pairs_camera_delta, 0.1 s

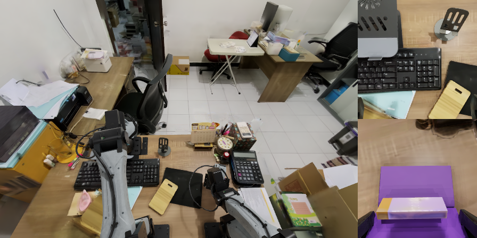R 202 334 812, 15 7 99, 97 18 -16, 76. L -195 121 616, -4 27 96, 100 -2 5, 98. Camera 849, 1 -68 -74

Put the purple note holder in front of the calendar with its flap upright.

R: position x=-4 y=-5 z=+2 rotation rx=-10.4 ry=-5.9 rz=-2.8 grip=-42 | L: position x=+0 y=+0 z=+0
